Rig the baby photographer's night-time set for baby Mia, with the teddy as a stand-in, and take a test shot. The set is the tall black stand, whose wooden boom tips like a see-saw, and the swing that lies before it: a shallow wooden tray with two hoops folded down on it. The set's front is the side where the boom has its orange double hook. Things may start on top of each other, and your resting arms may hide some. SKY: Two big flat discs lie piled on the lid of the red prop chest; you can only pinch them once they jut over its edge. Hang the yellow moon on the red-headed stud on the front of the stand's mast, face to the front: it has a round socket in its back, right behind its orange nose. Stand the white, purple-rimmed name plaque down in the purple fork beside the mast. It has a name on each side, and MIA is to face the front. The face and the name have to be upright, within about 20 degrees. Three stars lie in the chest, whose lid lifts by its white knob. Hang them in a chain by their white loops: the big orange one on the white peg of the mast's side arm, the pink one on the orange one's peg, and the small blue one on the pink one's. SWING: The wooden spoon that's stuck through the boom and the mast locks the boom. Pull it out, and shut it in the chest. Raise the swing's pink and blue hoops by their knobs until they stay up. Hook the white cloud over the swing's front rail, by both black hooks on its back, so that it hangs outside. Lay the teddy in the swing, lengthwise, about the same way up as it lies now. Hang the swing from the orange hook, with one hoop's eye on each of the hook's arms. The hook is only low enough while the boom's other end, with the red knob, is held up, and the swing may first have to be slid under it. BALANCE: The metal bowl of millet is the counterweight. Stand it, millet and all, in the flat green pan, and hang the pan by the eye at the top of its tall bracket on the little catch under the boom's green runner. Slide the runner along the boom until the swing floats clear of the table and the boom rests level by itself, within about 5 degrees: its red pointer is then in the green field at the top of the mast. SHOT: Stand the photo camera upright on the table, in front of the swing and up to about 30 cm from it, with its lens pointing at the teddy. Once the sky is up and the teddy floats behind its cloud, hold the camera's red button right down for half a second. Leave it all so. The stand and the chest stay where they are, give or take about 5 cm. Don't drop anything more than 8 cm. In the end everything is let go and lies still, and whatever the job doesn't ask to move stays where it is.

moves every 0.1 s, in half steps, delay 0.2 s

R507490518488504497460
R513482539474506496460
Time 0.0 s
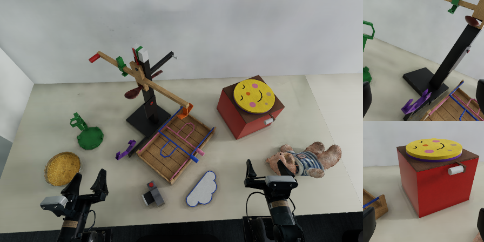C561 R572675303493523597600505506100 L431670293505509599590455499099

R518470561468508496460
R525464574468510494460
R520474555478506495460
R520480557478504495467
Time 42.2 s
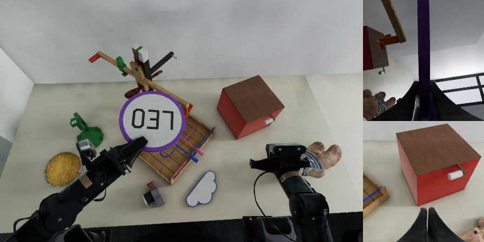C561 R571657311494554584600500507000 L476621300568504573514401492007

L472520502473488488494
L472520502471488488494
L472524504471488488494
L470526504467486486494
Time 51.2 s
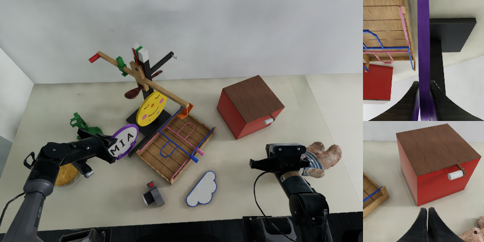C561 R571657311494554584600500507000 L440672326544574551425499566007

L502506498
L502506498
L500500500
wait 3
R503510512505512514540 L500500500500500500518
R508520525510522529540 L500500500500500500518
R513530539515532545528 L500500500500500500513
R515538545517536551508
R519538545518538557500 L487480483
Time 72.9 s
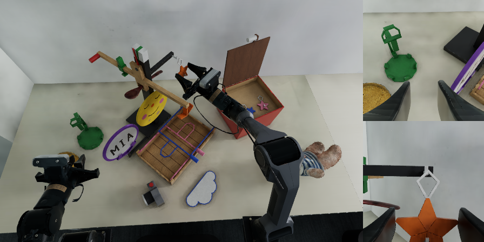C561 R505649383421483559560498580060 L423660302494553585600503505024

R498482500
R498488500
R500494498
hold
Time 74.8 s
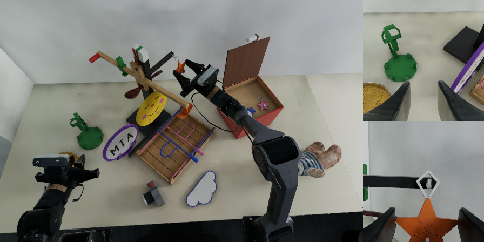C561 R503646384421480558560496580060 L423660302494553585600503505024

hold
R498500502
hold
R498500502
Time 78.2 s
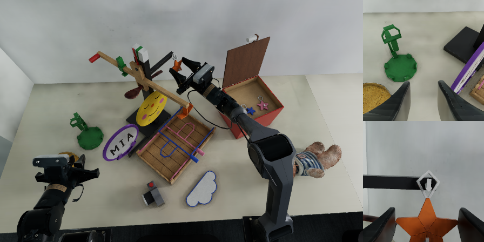C561 R500647387422480559561496580060 L423660302494553585600503505024

R502510496
R502506496
R500504496
R500504496502498500515
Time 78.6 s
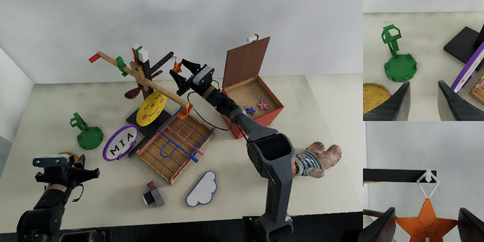C561 R500649387422480559560497580060 L423660302494553585600503505024

R502504496502500500515
R502504496502500500509
R500504498
hold
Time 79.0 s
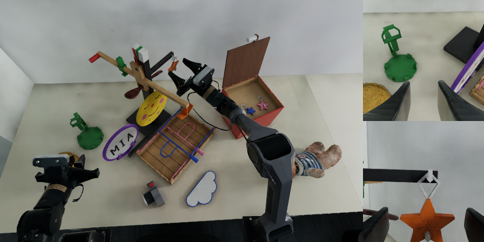C561 R500649387421479558560497580073 L423660302494553585600503505024

hold
R521508483
R542514465
R571518465492510495493
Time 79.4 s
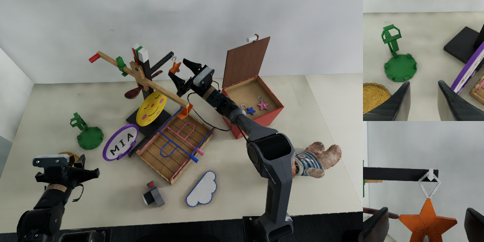C561 R500650386421479558560496580074 L423660302494553585600503505024

R592512472487522491493
R607514485477538484500
R615520494467550478500
R617528494460556473500
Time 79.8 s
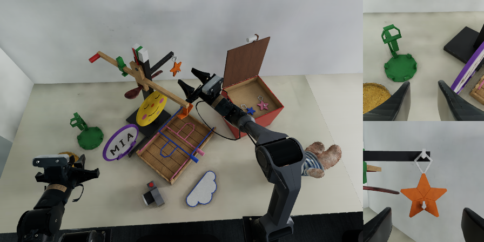C561 R510654380424486564565500576067 L423660302494553585600503505024

R617532490458558473500
R619534488454556473500
R621536488452554473500
R623538492448550474500
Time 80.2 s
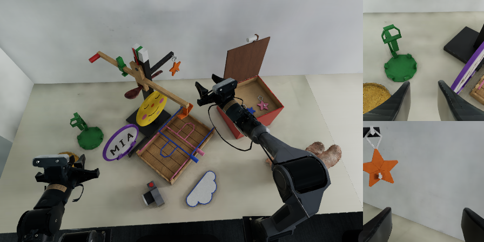C561 R528658377447511584585503553067 L423660302494553585600503505024

R627538494446546474500
R632534499443540478500
R634530499443534480500
R633534497439526486500
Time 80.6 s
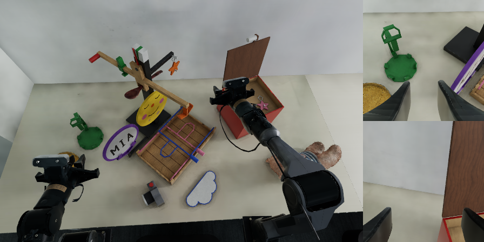C561 R546664376475543587596501528067 L423660302494553585600503505024

R631544495437520490500
R627558490434512492500
R623564486434506496500
R603560485444500500500
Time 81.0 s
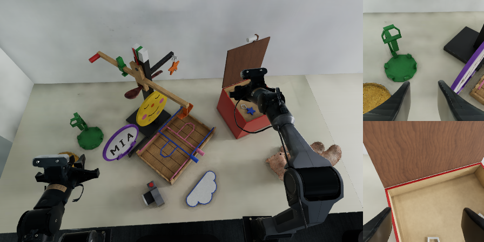C561 R568668377492571570599499512067 L423660302494553585600503505024

R585552482454498501500
R569544483464496502500
R563538486468496502500
R541522489478496503500
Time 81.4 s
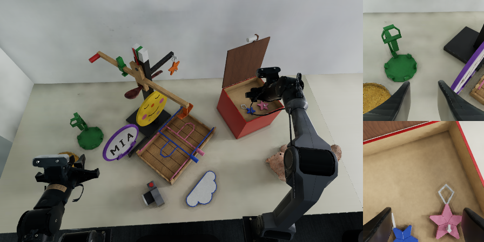C561 R584678376493589546599502511067 L423660302494553585600503505024

R523508491488498501500
R508498495
R504494498
R504494498
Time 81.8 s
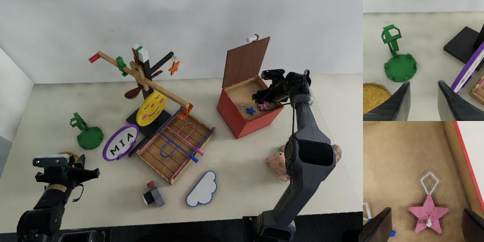C561 R590682375491593535599504513067 L423660302494553585600503505024

R504496496
R504498496
R504498498
hold
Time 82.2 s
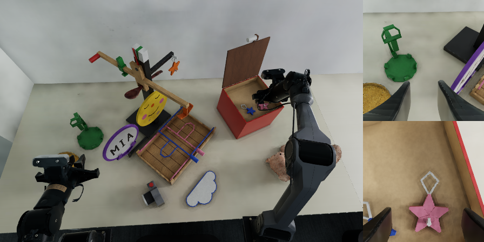C561 R590682375491593535599505513067 L423660302494553585600503505024

hold
hold
hold
R502514498
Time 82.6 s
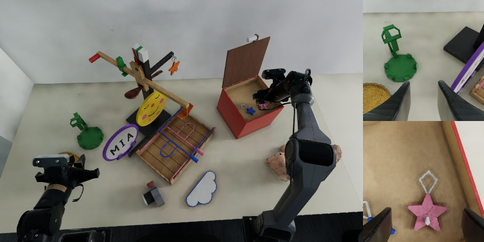C561 R591681375491593535599505513067 L423660302494553585600503505024

R502526498
R502524498
R502526502
R502526506
R500528506
R500522504
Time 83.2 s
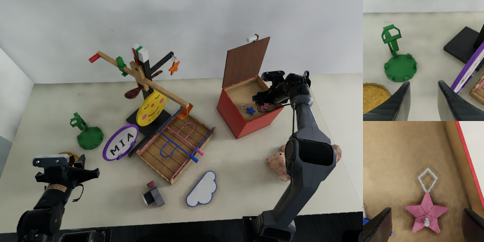C561 R591684375491594534599504513067 L423660302494553585600503505024

R500520504
R498518506
R497520508
R497522508
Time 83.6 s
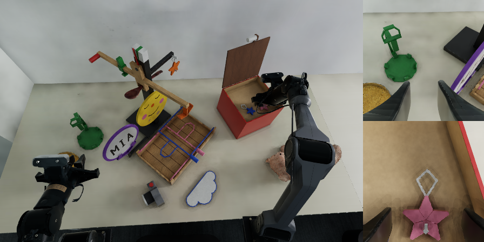C561 R592687376491594534599504513067 L423660302494553585600503505024

R496520506
R496514504
R496508502
R496506502
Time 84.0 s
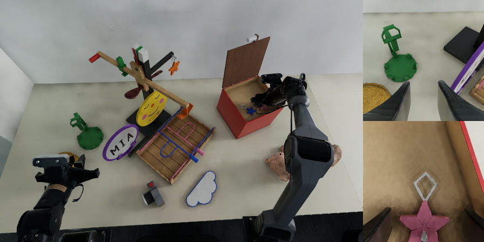C561 R592690377492594534599504512067 L423660302494553585600503505024

R494506502
R494506502
R496506500
R496504500500500500471
R496502500500500500471
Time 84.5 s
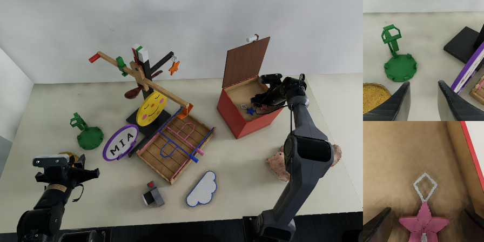C561 R592690377492593535599504512067 L423660302494553585600503505024

R498500500500500500485
R500500500500500500490
R500502500500500500490
R500500500500500500490
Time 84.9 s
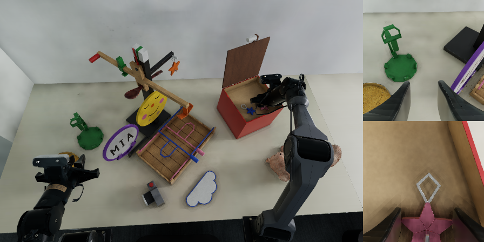C561 R592690377491593535599505512049 L423660302494553585600503505024

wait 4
R498476494
R499450488
R483430487506502498490
R471414490516502497490
R452414497526502496490
R440426498530502494490
R422430501540500495490
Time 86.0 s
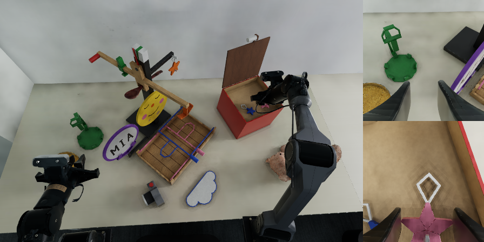C561 R588682375492592538599504512049 L423660302494553585600503505024

R408428502550498495490
R396428501558494500490
R390430501562492504490
R386438502562486508490
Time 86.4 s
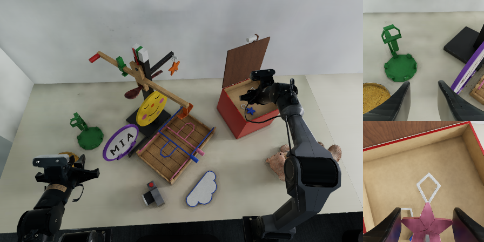C561 R574673373493582556599499513049 L423660302494553585600503505024

R381444504561480512490
R381450510559474516490
R379454514559468520490
R382456522555462524490
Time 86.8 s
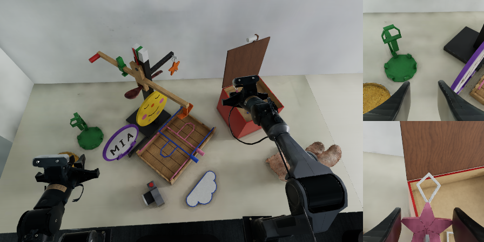C561 R555668372484560578598498521049 L423660302494553585600503505024

R380460528550456529490
R376472532544450529490
R378478532542448529490
R380476528540446527490
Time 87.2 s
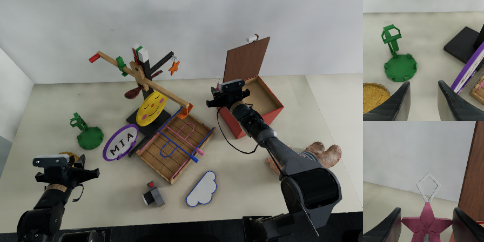C561 R537664376461532586591501540049 L423660302494553585600503505024

R380468524540446527490
R393464513537452522490
R407466506533460518490
R422470503529466514490
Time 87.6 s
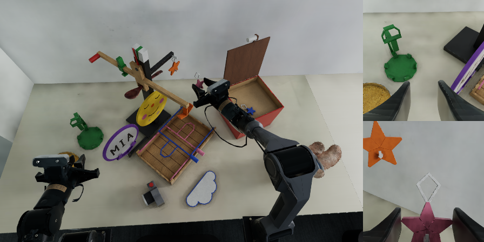C561 R519665382435508575576503565049 L423660302494553585600503505024

R428472503527468512490
R452476501520478507490
R474480498512488505490
R490484497506496502490
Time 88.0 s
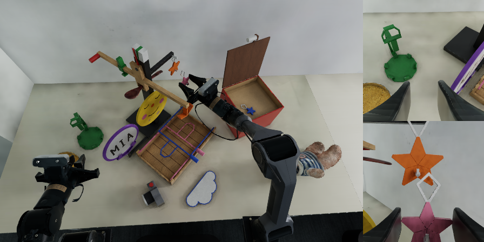C561 R507664383422493562562498578049 L423660302494553585600503505024

R496484500
R496486502
R496486502
R498486500
R498492500
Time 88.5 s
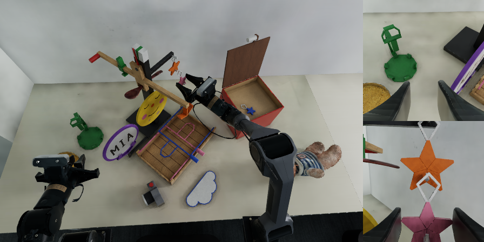C561 R505663383420490559560497580049 L423660302494553585600503505024

R498494500
R498496500
hold
hold
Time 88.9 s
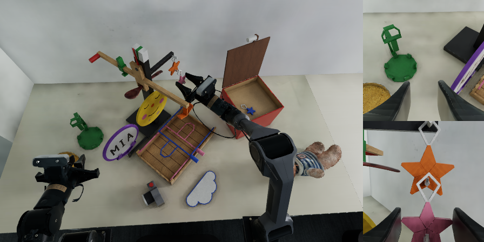C561 R505662384420489559560496580049 L423660302494553585600503505024

hold
R496498504
R491498507
R493500508
R496506506
R500512506
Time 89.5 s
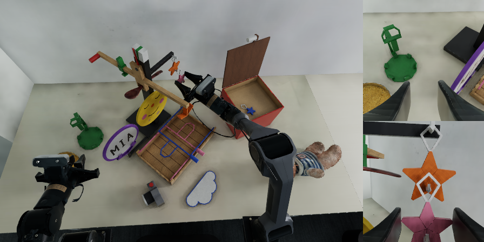C561 R504661384420488558559495580049 L423660302494553585600503505024

R500512506
R500512506
R500512506
R500510506
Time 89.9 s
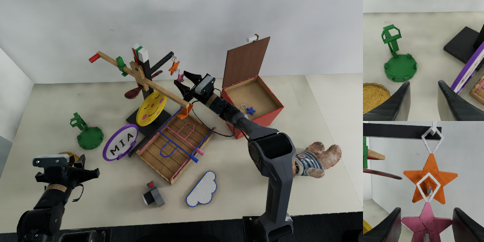C561 R503661384420488558559495581049 L423660302494553585600503505024

R500506504
R500502504
hold
R498498502
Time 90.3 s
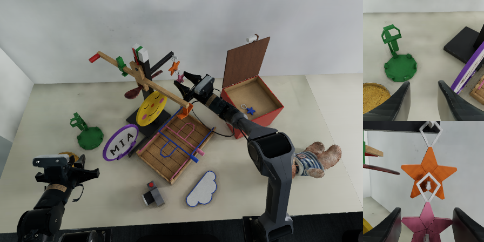C561 R503662385420489559559496580049 L423660302494553585600503505024

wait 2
R498500502
hold
R498500502
R498500502
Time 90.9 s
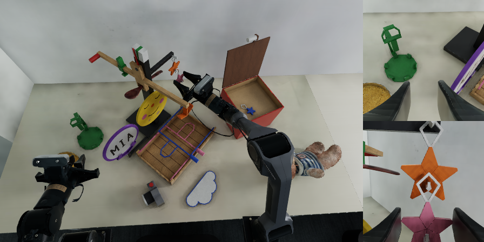C561 R502662385420489559559496580049 L423660302494553585600503505024

hold
R500500502
R500500502
R498500504
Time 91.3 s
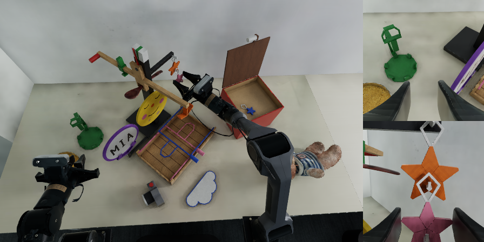C561 R502662385420489559559496580049 L423660302494553585600503505024

hold
hold
hold
R498498502
hold
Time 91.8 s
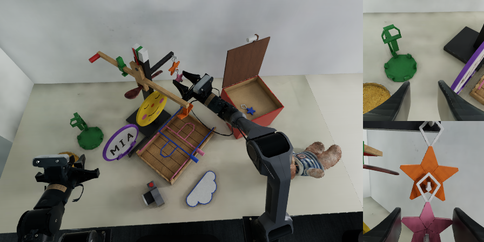C561 R502662386420489559559496580049 L423660302494553585600503505024

hold
R498500502
R496500504
R496500504
R496500504
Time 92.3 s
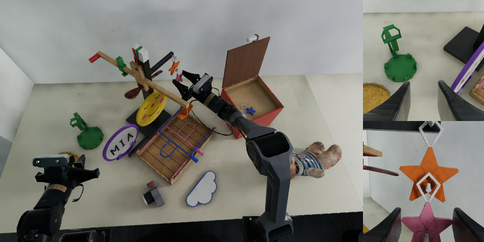C561 R501662386420489559559496580049 L423660302494553585600503505024

R494500504
R496500504
hold
hold
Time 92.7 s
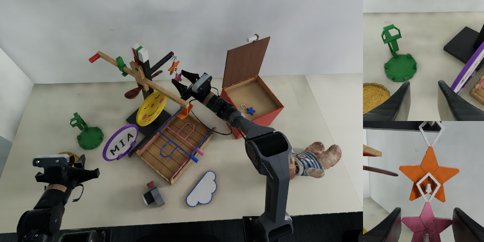C561 R501662387420489559559496580049 L423660302494553585600503505024

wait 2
R500510500500502500490
R500520502
R500518500
R500514498
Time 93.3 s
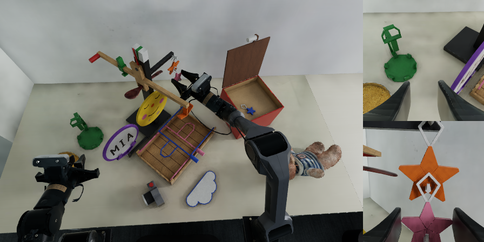C561 R500662387420489559560497580049 L423660302494553585600503505024

R500506496
R500502494
R498502494502500498515
R498502494502500498515
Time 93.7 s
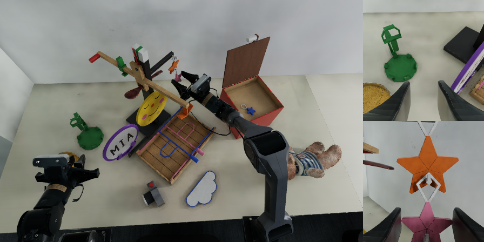C561 R501664388421490560561497579049 L423660302494553585600503505024

R500502496502500500509
hold
hold
hold
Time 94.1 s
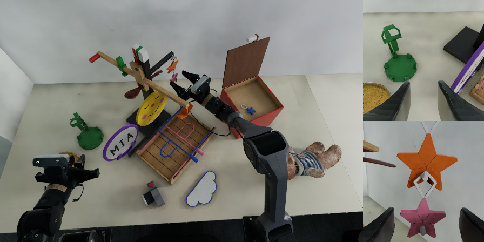C561 R500665387421489560561496579062 L423660302494553585600503505024

R519504483
R538508466
R561504462494508498493
R584496472488518495493
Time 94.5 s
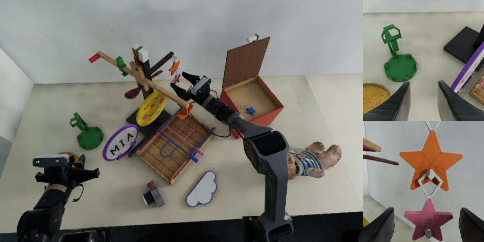C561 R501666385420490560560497580062 L423660302494553585600503505024

R599492487479534491500
R608494499469546488500
R608500501463552482500
R606504497461554479500
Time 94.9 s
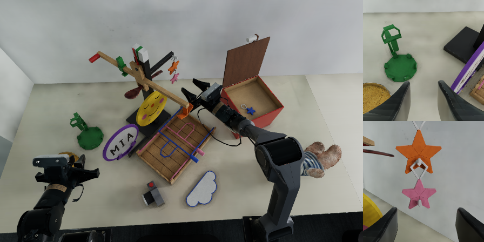C561 R513666379427498568568501573056 L423660302494553585600503505024

R601506491461550477500
R595508484462546475500
R594510480460542475500
R596510478458540475500
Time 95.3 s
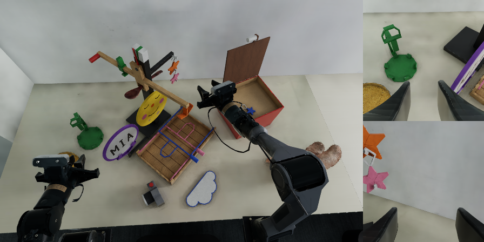C561 R529665378451520584587505550056 L423660302494553585600503505024

R596510478453534477500
R598504478453528477500
R604504479451522481500
R608508477449516483500
